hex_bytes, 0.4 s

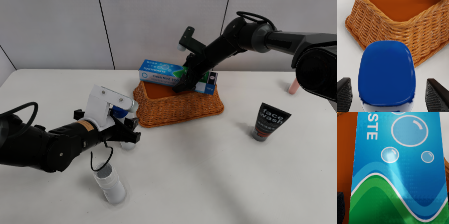R 42 428 505, -60 78 17, 27 0 96, 83. L -110 407 331, 34 56 76, 91 1 -41, 63. Camera 531, 1 76 65, 100 -1 0

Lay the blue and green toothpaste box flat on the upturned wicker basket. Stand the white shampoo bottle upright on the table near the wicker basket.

8368007388008008002CC8868096638218D68175FD
